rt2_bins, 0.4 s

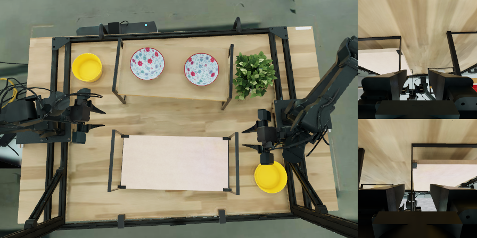R -87 -255 109, 4 80 -60, -100 6 1, 40. L 7 253 126, -5 -76 -65, 99 -10 4, 39. Camera -185 -20 1029, 19 0 -98, -5 -100 -1

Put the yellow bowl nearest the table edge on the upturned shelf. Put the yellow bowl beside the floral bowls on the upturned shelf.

0 122 120 127 111 129 131 128 144 136 128 139 123 128 128
